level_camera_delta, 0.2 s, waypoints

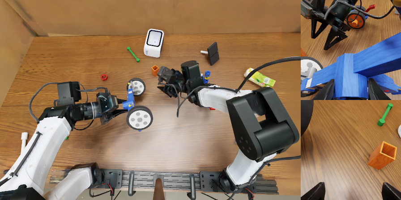R 24 669 368, -65 59 48, 44 -22 87, 62. L -124 565 212, 85 43 30, 27 13 -96, 33. Camera 748, -4 92 38, 100 5 0

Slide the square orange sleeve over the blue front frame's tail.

R499504550477527501501 L500500500501499500479
